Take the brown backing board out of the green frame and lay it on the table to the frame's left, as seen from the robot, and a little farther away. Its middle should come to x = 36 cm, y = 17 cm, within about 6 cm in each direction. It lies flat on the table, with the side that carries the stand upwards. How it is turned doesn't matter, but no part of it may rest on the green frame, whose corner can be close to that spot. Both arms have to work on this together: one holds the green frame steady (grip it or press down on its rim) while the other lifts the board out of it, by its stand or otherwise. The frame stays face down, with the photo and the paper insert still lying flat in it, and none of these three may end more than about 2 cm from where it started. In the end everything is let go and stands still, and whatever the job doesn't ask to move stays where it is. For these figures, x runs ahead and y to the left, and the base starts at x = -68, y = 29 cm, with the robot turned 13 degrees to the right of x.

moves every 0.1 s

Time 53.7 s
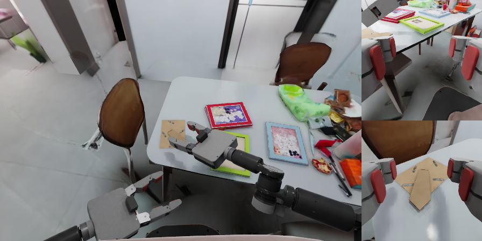C551 R497667364436544563571502570106e610622259 L486669301577538552555502417106e367615204 E500550

hold
hold
hold
hold
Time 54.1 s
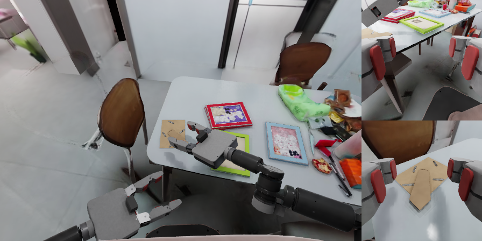C551 R497667364436544563571503570106e610622259 L486669301577538552555502417106e367615204 E500550

hold
hold
hold
hold
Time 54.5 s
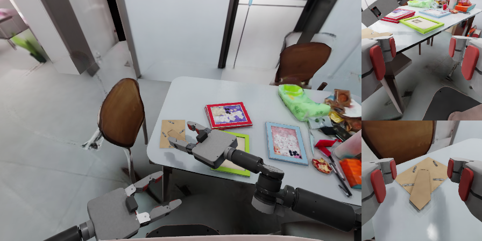C551 R497667364436544563571503570106e610622259 L486669301577538552555502417106e367615204 E500550

done
